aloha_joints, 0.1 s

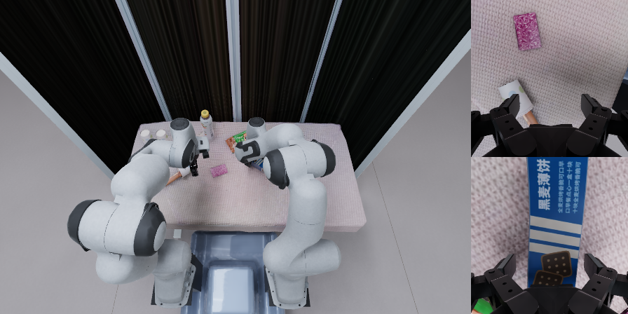R joints 3 30 10 -121 -9 149 96, 558 -118 23, -1 1 -100, -85 53 1, 85. L joints -1 -13 -10 -148 -4 136 25, 421 167 198, 1 -1 -100, -98 -21 -1, 77. Camera -160 -48 1256, 51 2 -86, 1 -100 -2
[-0.019, -0.232, -0.175, -2.584, -0.066, 2.365, 0.435, 0.91, 0.045, 0.524, 0.179, -2.108, -0.159, 2.607, 1.680, 1.00]

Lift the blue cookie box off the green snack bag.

[-0.019, -0.232, -0.175, -2.584, -0.066, 2.365, 0.435, 0.91, 0.047, 0.523, 0.176, -2.112, -0.160, 2.613, 1.684, 1.00]
